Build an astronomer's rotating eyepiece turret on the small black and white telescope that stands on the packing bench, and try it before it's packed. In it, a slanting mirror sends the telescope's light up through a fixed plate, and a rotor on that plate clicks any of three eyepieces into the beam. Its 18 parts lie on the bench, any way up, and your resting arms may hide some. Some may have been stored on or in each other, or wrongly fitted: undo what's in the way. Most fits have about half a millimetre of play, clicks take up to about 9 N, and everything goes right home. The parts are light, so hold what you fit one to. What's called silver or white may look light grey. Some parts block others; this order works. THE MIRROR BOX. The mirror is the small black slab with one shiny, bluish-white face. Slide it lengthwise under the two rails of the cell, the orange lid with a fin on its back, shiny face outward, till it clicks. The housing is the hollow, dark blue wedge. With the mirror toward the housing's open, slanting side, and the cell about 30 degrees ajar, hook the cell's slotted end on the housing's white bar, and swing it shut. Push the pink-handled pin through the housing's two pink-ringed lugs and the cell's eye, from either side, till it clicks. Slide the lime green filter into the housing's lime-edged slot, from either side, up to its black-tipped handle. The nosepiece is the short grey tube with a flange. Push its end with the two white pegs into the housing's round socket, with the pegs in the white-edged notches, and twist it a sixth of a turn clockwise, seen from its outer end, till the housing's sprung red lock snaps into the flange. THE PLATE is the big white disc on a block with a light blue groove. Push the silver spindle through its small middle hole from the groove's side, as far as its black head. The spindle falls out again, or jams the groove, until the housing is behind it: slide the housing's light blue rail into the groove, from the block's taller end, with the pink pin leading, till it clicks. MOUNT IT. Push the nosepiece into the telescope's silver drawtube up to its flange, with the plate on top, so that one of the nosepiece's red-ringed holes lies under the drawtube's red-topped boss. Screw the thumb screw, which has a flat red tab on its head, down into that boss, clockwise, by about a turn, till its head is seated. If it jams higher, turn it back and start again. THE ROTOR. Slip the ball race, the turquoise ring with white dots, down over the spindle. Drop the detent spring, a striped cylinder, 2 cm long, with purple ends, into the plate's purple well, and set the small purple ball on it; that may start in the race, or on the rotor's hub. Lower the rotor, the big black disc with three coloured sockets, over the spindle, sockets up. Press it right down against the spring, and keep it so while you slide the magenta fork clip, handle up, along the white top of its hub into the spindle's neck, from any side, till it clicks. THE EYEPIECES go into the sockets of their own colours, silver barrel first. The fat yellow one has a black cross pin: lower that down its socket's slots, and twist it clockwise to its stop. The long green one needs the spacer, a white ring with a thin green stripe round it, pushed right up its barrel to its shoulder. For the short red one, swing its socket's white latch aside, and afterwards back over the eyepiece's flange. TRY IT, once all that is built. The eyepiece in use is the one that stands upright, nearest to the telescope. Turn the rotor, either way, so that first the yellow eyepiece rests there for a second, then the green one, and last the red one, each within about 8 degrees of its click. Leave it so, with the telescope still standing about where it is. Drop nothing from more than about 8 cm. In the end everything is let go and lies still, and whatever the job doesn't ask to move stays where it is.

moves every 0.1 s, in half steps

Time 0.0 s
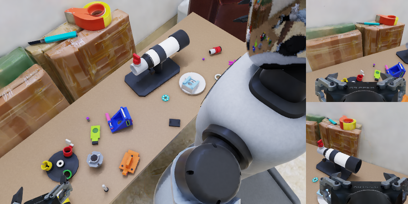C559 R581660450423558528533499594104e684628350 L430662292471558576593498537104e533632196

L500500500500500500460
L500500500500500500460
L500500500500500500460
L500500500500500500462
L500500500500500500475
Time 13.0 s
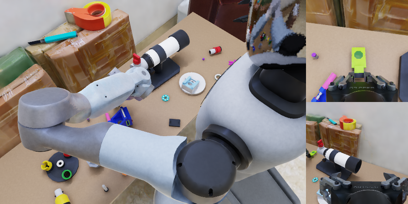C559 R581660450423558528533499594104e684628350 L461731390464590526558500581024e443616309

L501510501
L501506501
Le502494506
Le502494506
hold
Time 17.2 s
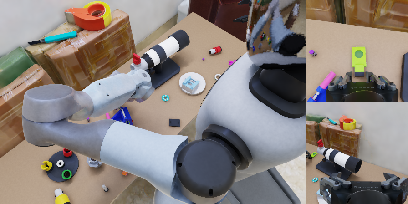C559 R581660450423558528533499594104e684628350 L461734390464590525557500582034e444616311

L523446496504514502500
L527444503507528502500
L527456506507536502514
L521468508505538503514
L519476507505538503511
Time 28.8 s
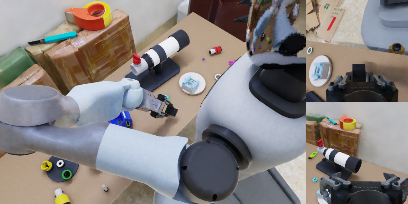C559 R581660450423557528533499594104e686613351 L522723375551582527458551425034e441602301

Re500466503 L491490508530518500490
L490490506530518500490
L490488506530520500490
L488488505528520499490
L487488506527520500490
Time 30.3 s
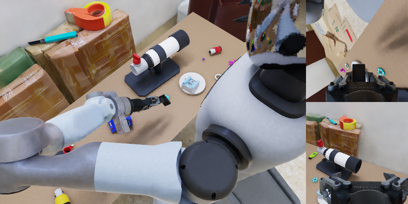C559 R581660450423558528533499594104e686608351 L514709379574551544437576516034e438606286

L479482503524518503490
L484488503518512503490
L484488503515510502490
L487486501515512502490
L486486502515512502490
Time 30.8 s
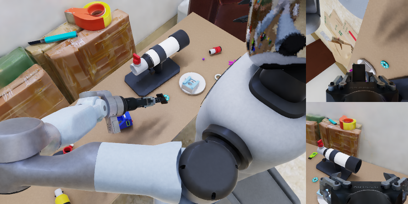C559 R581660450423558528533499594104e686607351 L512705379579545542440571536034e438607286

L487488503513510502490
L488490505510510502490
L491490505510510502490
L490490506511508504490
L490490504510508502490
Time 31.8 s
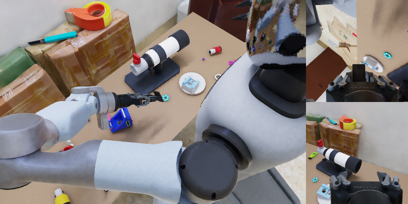C559 R581660450423558528533499594069e686607351 L508700379584540537446562557034e439606288

R500500500500500500471 L493494504508506503490
R500500500500500500483 L493492501507506502490
R500500500500500500492 L493490501508508501490
L493490504510508502490
L496496504505504503490
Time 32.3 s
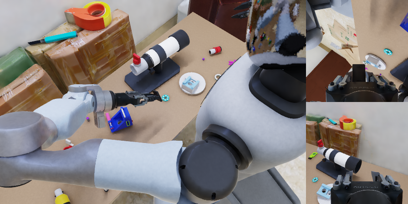C559 R581660450423558528533499594047e686607351 L507699378586539534449557564034e439606289

L497498503
L498498504
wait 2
R494500500499498501500e500500506
R476506494496494504500e501500523
R454514487494486508500e500500545
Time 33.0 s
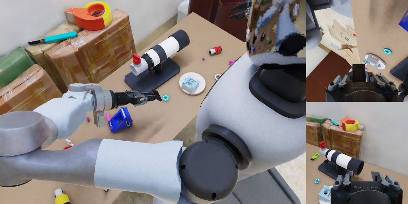C559 R577660449421556524530501595047e686607356 L507698379586539534449557564034e439606289

R432522477489480512500e497500569
R416530468484476515500e493500592
R401536457479472516500e485500610
R394540447476468516500e474502625
R392544435475466514500e462504632
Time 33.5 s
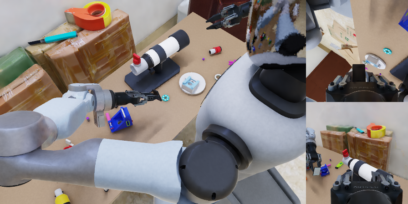C559 R552667437411545494503519598047e681608381 L507698379586539534448557564034e439606289

R392550427474466513500e448504637
R396554416472464511500e432504640
R405560408473464508500e417506638
R415564404473468505500e403508629
R425566401474470501500e394508618
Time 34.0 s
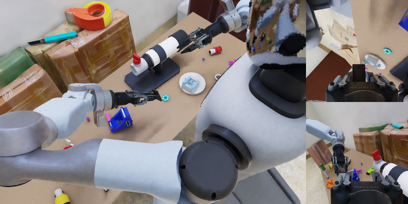C559 R526679414415530458471540587047e661609415 L507698379585539534448557564034e439606289

R437568398477470499500e383512606
R448566405480472499500e377508593
R461562414483474496500e376506578
R471560422488476495500e384508560
R479556431492480494500e394508546
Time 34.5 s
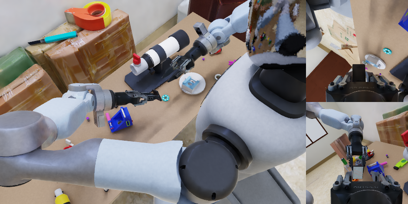C559 R513693390428522435453553570047e632611436 L507698379585539534448557564034e439606289

R487550440495482494500e407508534
R493542453496486496500e422506524
R496530469497490497500e441504515
R503522482499494496500e467502508
R502512496e489502502
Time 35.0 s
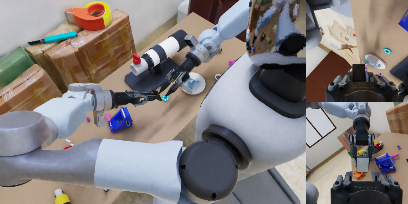C559 R512700380435522427448557564047e616613441 L507698379585539534448557564034e439606289

R500504503
R501504504
R500502503
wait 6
R496502496499500501500
R489504491
R492504491499500501500
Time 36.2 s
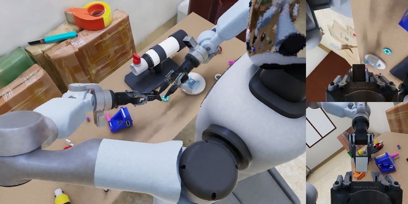C559 R510701379435522427448557563047e615613441 L507698379585539534448557564034e439606289

R493502493
R493504493e477496504
R492502491e474494504
R495502491
R495502494
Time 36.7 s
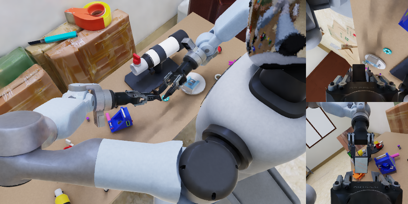C559 R509702378435522427448557564047e611613442 L507698379585539534448557564034e439606289

R495500491
R496500493
R499498493499500501460e486496502
R500498494499500501460e489496502
R502500496500498500464
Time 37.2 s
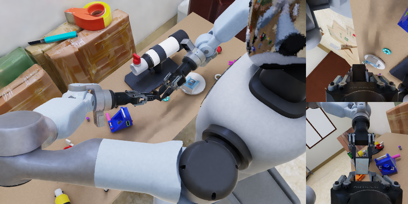C559 R508702377435521427448557564033e609613442 L507699379585540534448556564034e439606289

R501500499500498500468
R501500499500498500468
R501500499500500500468
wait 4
L500500500500500497514
L500500500500500497510
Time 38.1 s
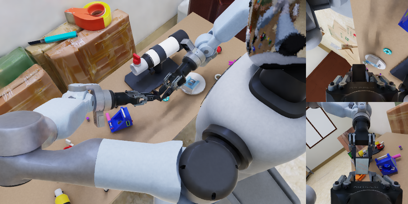C559 R508702376435521427447557563033e609613442 L507698379586539534449557565038e439606289

L500500500500498500508
L499504499
L497502497
L496504498
L496504498
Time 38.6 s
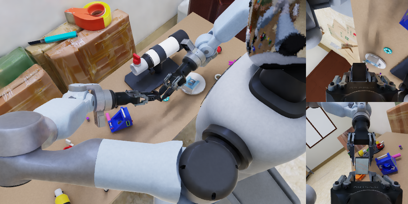C559 R508702376435521427447557563033e609613442 L507698379586539534449557564043e439606289

hold
hold
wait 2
L490496495
L479490492
L482492495
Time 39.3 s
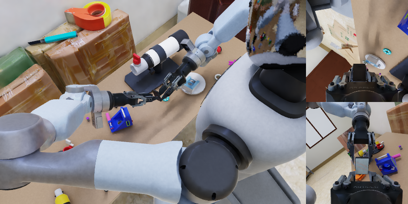C559 R508702376435521427447557563033e609613442 L505698378585539534448557564043e439605287

L482492495
L481490490
L472490490500500503500
L476492491
L486456496
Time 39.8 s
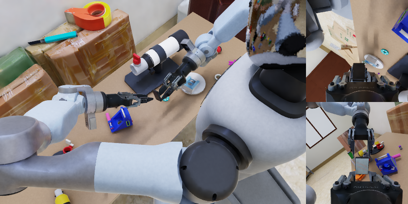C559 R508702376435521427447557563033e609613442 L500696375585540534448557564043e438604285

L494422500
L501398504
L504400502
L504400502
L503400503
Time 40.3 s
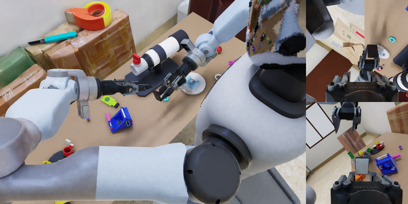C559 R508702376435521427447557563033e609613442 L499673375585540534448557563043e440591276

L503400503503500500484
L503400503503500500484
L501438501503502500488
L503474503
L503496500
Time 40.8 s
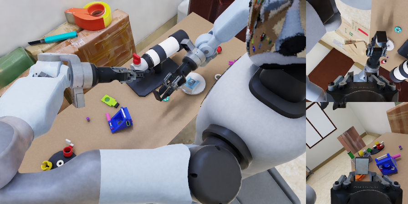C559 R508702376435521427447557563033e609613442 L499658375585540534448556564027e442585271

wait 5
L497508497497498503500e502498496
L490536485492494509500e504496486
L478576463486490520500e505496472
L468610440480486529500e507496456
L461628420477484534500e510498445
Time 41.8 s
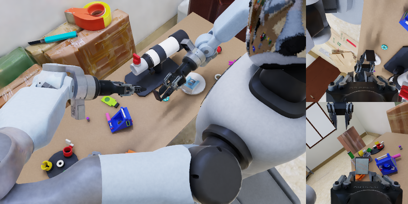C559 R508702376435521427447557563033e609613442 L494676367573558536433552553027e444584265

L456638400474482539500e514500437
L456636384473484542500e517502432
L462628376476488542500e520506432
L468614376481490541500e521510430
L477594384485492540500e523512432
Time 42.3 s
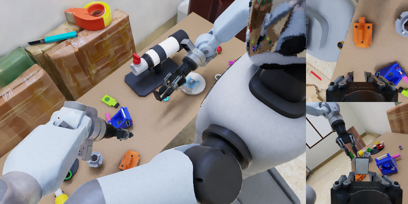C559 R508702376435521427447557563033e609613442 L480709339538588528410528535027e448585249

L488572399489496539500e524516436
L496552418494498535500e522518443
L504536438497500530500e519520452
L506522455499502523500e517518461
L509510474500502516500e512514471
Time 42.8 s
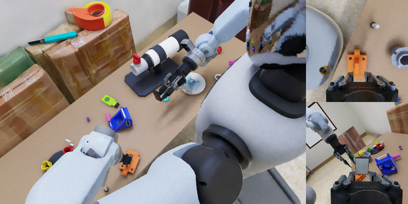C559 R508702376435521427447557563033e609613442 L477720322511596525406502533027e452589237

L506504486501500510500e508510482
L506502495e505504490
L503502497
hold
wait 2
L503510500
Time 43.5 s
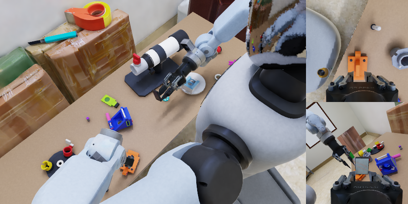C559 R508702376435521427447557563033e609613442 L478720321508596525406499533027e453590236

L504518499500502500500
L504520502e479476548
L501520501499502499500e477470558
L500516494
L500514497
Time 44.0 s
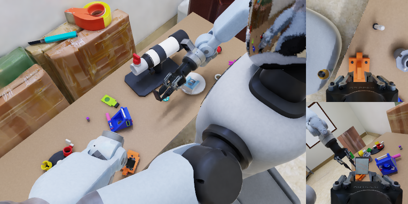C559 R508702376435521427447557563033e609613442 L479724321509596525406500535027e449587243

L501512504
L501512504e488488538
L500512503e489484539
L499512499
L500512497
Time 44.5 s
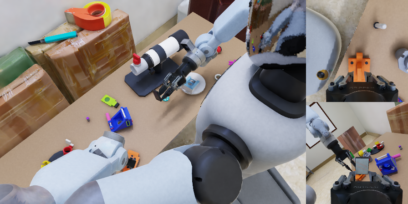C559 R508702376435521427447557563033e609613442 L479727322509596525406500535027e447587250

L500508503
L500508503
L500508503
L500510503e493496522
L500510503e493496525
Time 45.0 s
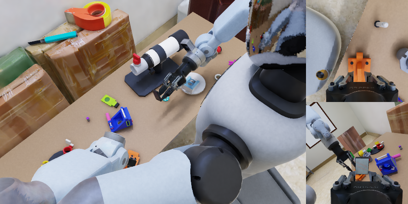C559 R508702376435521427447557563033e609613442 L479729323509596525406500535027e446587253

L500512500
L501512501
L500510503
L500508503
L500506503500502500473
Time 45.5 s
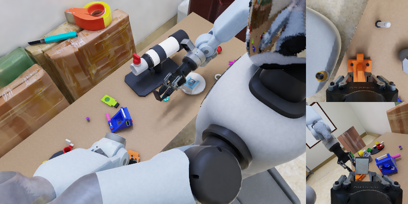C559 R508702376435521427447557563033e609613442 L480731323509597525406500535023e445588255

L500502503500502500473
L499500501500500500483
L499500501500500500490
L499500501500500500489
L499500501500500500489
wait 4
R505494493495500497490 L499494501
R509486486489498494490 L499490501
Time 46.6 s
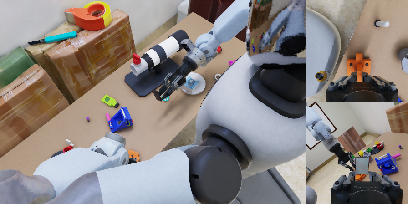C559 R509702376435520427448559562033e609613442 L479731323509597524406500535012e445588256

R512482481488498495490 L500488500
R509484484489498496490 L501488499
R508486485490498495490 L503490500
R509488486490500495490 L501490501
R508488488493500498490 L500492500
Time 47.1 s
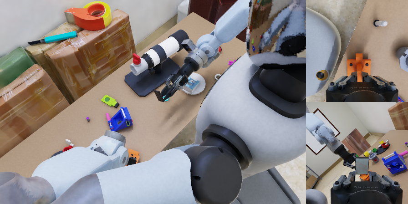C559 R510698373436516425450566556033e610612442 L479729323509597524406500535012e446586254

R517476474482498492490e496490501 L501472504501498499490
R526462461471496486490e499490501 L504452507502498496490
R520474469481496490490 L502464509
R508490488495498497490 L497486505e506484500
Le501492507
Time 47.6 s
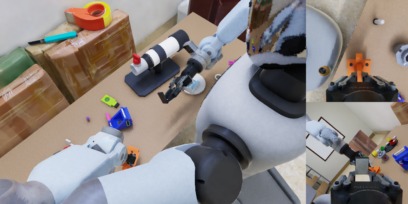C559 R514693368438510422454576546033e610611442 L480722324511596525406501534012e448582250

hold
hold
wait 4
R492484491492500497490e493496501
R478450472477500489490e479488503
R475440463474496488490e473484503
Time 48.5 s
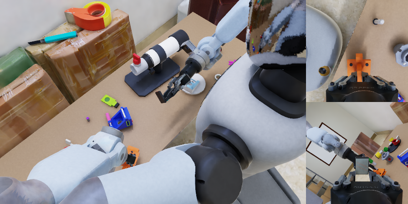C559 R511687365438506421459583538033e609610442 L480722324511596525406501534012e448582251

R489464475488496495490e484490500
R498490494
hold
hold
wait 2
L505494509503498495490
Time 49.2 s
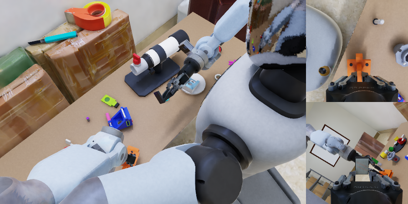C559 R510684363439504421459584535033e607609442 L480722324511596526406502534012e448582251

L509488519505496490490
L507486526505494488490
L505486530505494488490
L504486529506494489490
L502492517505496493490
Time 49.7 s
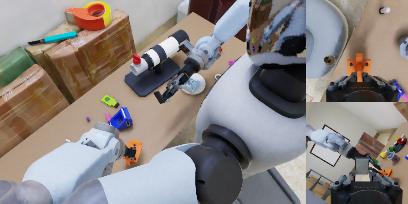C559 R510684363439504421459584535033e607609442 L483719330520593530405510531012e449582249

L505492517505496490490
L507488526505494488490
L504486529506494486490
L508488527506494486490
L506492522505494488490
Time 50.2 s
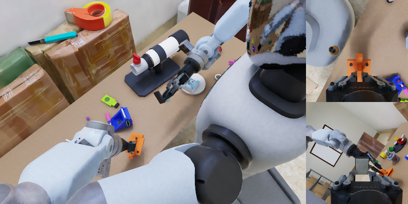C559 R510684363439504421459584535033e607609442 L485716335529589535406520527012e448584248

L507490523505494488490
L506486524506494486490
L507486526508494485490
L506486524508494485490
L506490519506496489490
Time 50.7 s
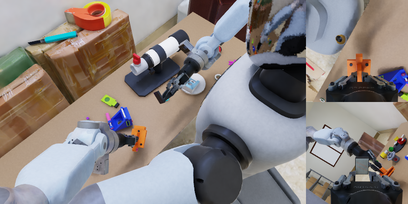C559 R510684363439504421459584535033e607609442 L488712341538583541408530525012e448586248

L508482530508492482490
L517470544513490470490
L513464548516488467490
L510466545516488470490
L510464542516488470490
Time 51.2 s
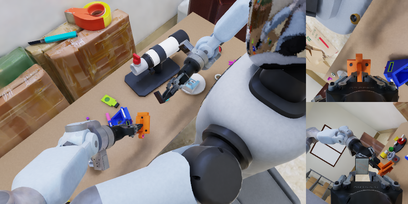C559 R510684363439504421459584535033e607609442 L492704352553565555416550522012e447591247

L512462538516488467490
L509462535516488467490
L509462535517490468490
L508460533517490468490
L508460530517490468490
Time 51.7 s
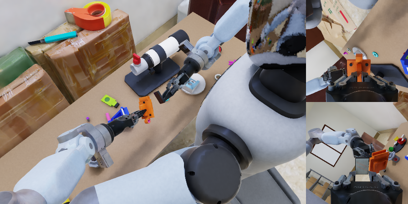C559 R510684363439504421459584535033e607609442 L496692361562537569432569525012e445597249

L510458529516490470490
L510458529516490470490
L510456529517490468490
L510458526517490468490
L510458523517492468490
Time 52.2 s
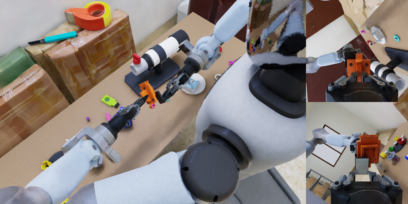C559 R510684363439504421459584535033e607609442 L498680369562508578451581531012e443604253

L510456523517492468490
L505476514510494481490
L503496503502498493490
hold
hold
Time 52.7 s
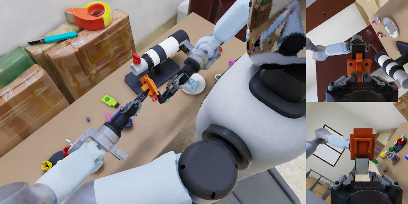C559 R510684363439504421460584535033e607609442 L499675371559496580459585534012e442608255

hold
R496500498
R492498499500498497490
R490496498500496497490
R492496499
R496498501
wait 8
R496498501503498500490
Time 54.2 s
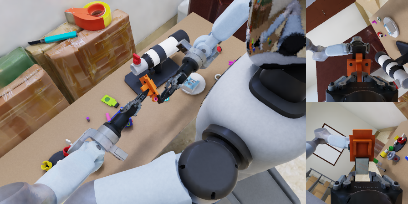C559 R509684363441505420460585534033e605608442 L499675371559496580459585534012e442608255

R494496502
R494494505
R494492505
R494494505
R494494505
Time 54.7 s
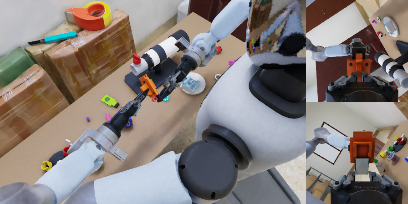C559 R508683364441506419460585535033e605607442 L498675371559496581459585534012e442608255

R493492507
R494494505
R494494505499502501490
R494494505
R494494505
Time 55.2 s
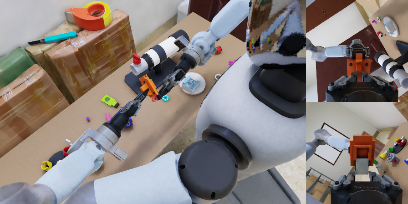C559 R507682365441505419460585535033e605607442 L499675371559496580459585534012e442608255

R494494505
R493492507499502501490
R493492507
R493492507
R492492509499504501490
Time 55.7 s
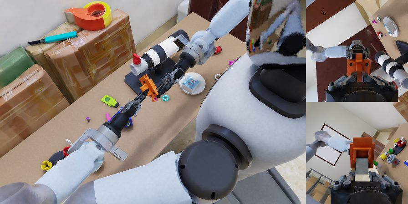C559 R506681366441505420460585534033e605606442 L499675371559496580459585534012e442608255

R494492508
R492492509
R492492509
R491492508
R490492509500502503490
